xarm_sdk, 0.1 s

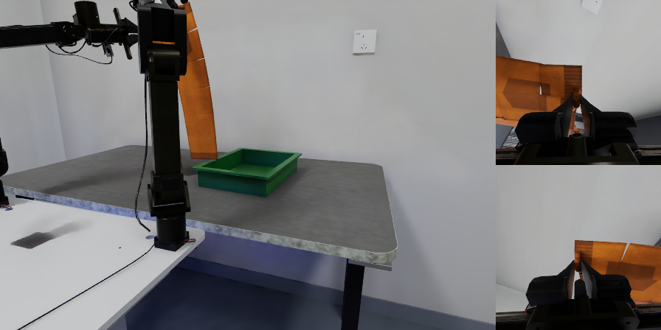R 402 -84 567, 99 11 12, 15 -33 -93, 12. L 441 75 509, 87 -48 8, 10 32 94, 13. Camera -484 -654 331, 91 34 -26, 35 -94 0
right.set_servo_cartesian([402.2, -84.5, 567.3, -82.4, -20.2, -86.3])
right.set_gripper_position(114)
left.set_servo_cartesian([440.9, 74.7, 508.9, 85.4, 19.0, 59.4])
left.set_gripper_position(127)

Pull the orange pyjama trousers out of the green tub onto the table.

right.set_servo_cartesian([394.2, -85.4, 565.6, -80.7, -11.4, -84.9])
right.set_gripper_position(0)
left.set_servo_cartesian([417.6, 93.4, 533.2, 83.4, 8.3, 68.4])
left.set_gripper_position(0)
